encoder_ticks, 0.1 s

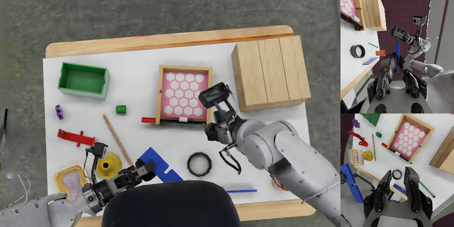R joints -74 -42 59 -125 -34 23 66, 345 -127 205, 34 42 -84, 42 -87 -27, 34. L joints 48 -35 13 -104 -27 -43 14, 247 37 218, 42 -91 0, 0 0 100, 6. Camera 186 -9 1345, 17 -1 -99, -8 -100 0
1205,1567,2723,621,1666,2310,2799,34,2598,1649,2200,865,1737,1563,2209,6

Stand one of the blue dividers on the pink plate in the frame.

1172,1561,2778,652,1777,2252,2786,33,2598,1651,2200,862,1737,1562,2209,0
